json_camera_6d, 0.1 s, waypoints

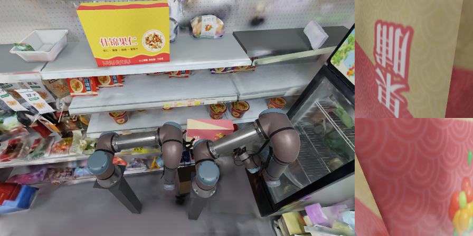R 368 111 1249, -55 -81 20, -72 34 -61, 88. L 98 121 1255, 74 -66 13, -62 -58 53, 88. Camera 851, 0 -64 -77
{"right": {"position": [0.368, 0.111, 1.249], "rotation": [-0.426, 0.482, 0.766, -0.717, 0.336, -0.610], "gripper": 0.088}, "left": {"position": [0.098, 0.121, 1.255], "rotation": [0.277, 0.470, 0.838, -0.618, -0.581, 0.531], "gripper": 0.088}}

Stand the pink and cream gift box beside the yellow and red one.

{"right": {"position": [0.387, 0.074, 1.183], "rotation": [-0.432, 0.471, 0.769, -0.719, 0.335, -0.609], "gripper": 0.087}, "left": {"position": [0.125, 0.074, 1.197], "rotation": [0.284, 0.475, 0.833, -0.596, -0.593, 0.542], "gripper": 0.087}}
